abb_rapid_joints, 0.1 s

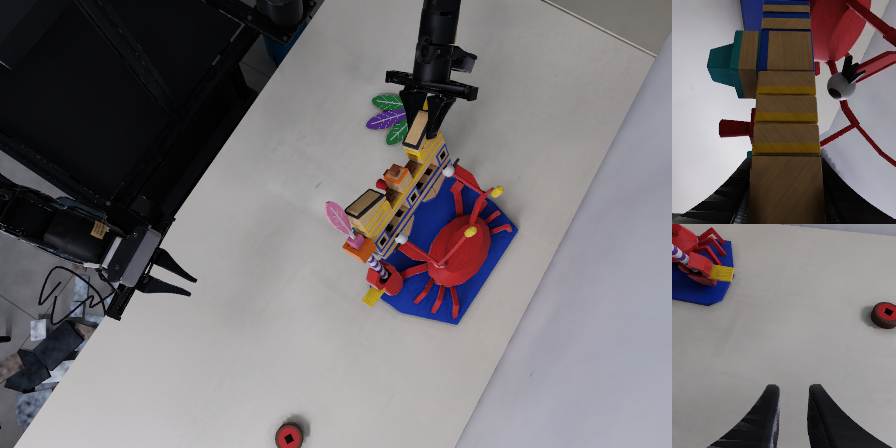R joints 14 37 -25 -4 31 5, 223 -267 227, 79 11 -60, 15 -99 3, 15. L joints 2 95 -68 -62 57 -41, 395 161 208, 37 -68 -63, 86 0 51, 31. Camera 453 -195 964, -12 18 -98, 84 55 0
T_ROB_R: MoveAbsJ [14.4,37.4,-25.0,-4.2,30.5,5.3], vmax, fine, tool0;
T_ROB_R: g_MoveTo 14.8;
T_ROB_L: MoveAbsJ [1.7,94.9,-67.8,-62.2,57.1,-41.5], vmax, fine, tool0;
T_ROB_L: g_MoveTo 31.0;

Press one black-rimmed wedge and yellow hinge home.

T_ROB_R: g_MoveTo 15.6;
T_ROB_L: MoveAbsJ [-2.3,91.8,-68.1,-54.7,51.7,-50.7], vmax, fine, tool0;
T_ROB_L: g_MoveTo 0.0;
